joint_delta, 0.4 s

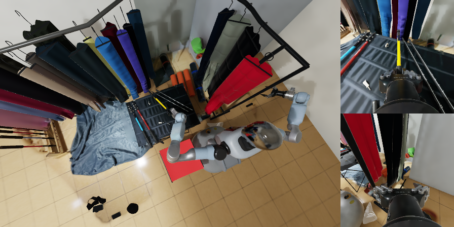R joints -112 40 107 92 30 -25 -80, 294 -580 212, 71 39 -59, 48 -88 0, 104. L joints 129 22 -78 -109 -128 4 -51, 558 396 77, 62 22 -76, 33 -94 0, 25. Camera 219 509 1412, 21 -9 -97, -42 -91 0

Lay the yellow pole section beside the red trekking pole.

L480448511499538549540475
